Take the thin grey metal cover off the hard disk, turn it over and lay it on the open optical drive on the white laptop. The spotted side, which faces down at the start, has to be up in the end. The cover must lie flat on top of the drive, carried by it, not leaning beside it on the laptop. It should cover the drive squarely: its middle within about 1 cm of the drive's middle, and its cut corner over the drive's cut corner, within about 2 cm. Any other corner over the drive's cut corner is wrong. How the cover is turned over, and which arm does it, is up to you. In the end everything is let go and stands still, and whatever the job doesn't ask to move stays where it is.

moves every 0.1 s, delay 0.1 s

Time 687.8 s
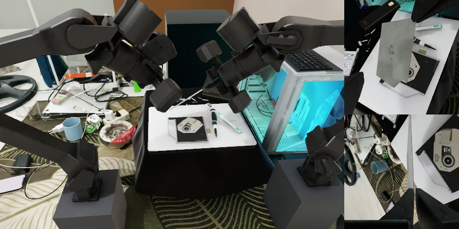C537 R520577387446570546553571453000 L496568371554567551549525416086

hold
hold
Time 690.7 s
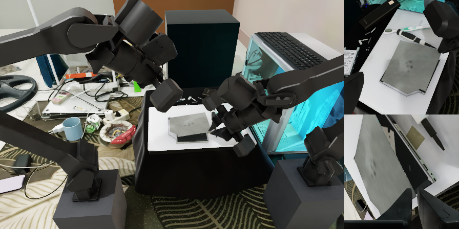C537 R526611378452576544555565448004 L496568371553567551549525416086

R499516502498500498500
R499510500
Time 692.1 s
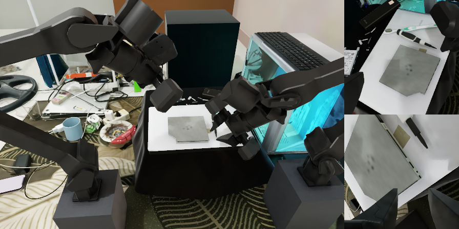C537 R529609375453578543557563447026 L496568371553567551549525417086

R502485498500500500508
R502484498
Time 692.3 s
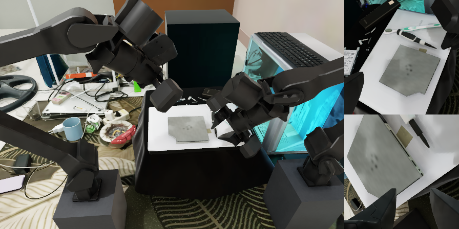C537 R529607375453578542557563447035 L496568371553567551549525417086

R502485498
R502489498
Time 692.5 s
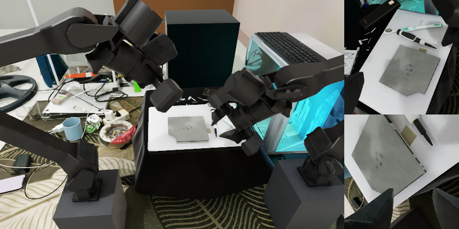C537 R530604375453578542557563447034 L496568371553567551549525417086

R501495499
hold
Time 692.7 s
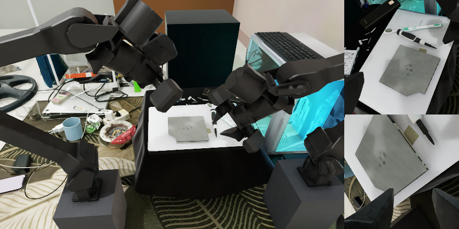C537 R530603374453578542557563447034 L496568371553567551549525417086

hold
hold
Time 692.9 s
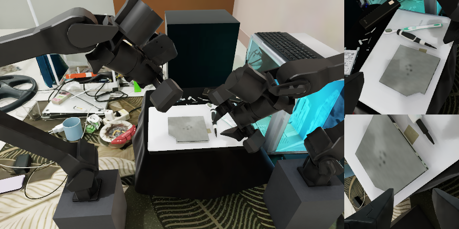C537 R530602374453578542557563447034 L496568371553567551549525417086

hold
hold
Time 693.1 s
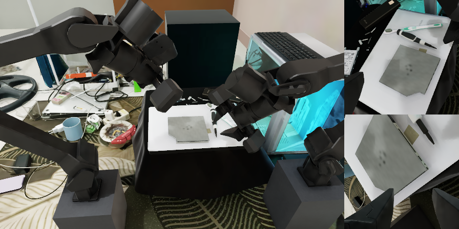C537 R530602374453578542557563447034 L496568371553567551549525417086

hold
hold
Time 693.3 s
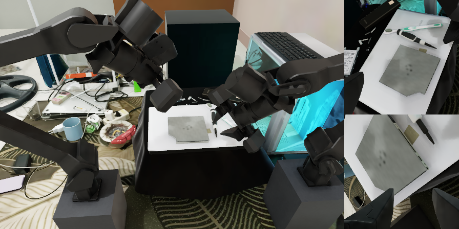C537 R530602374453578542557563447034 L496568371553567551549525417086

hold
hold
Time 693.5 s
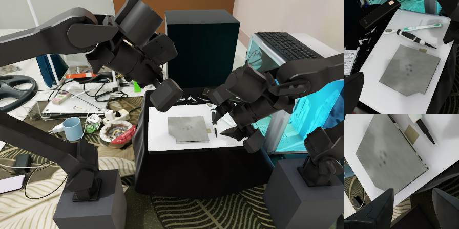C537 R530602374453578542557563447034 L496568371553567551549525417086

hold
hold
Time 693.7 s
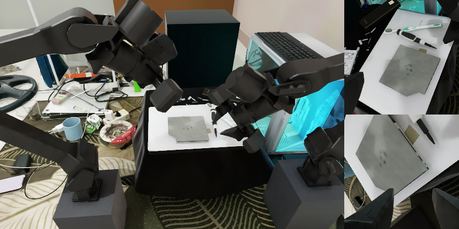C537 R530602374453578542557563447034 L496568371553567551549525417086

hold
hold
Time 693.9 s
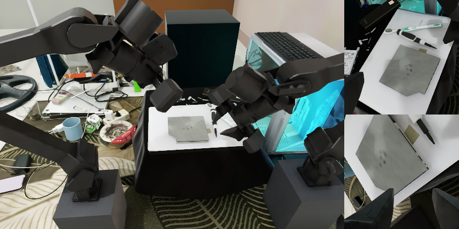C537 R530602374453578542557563447034 L496568371553567551549525417086

done
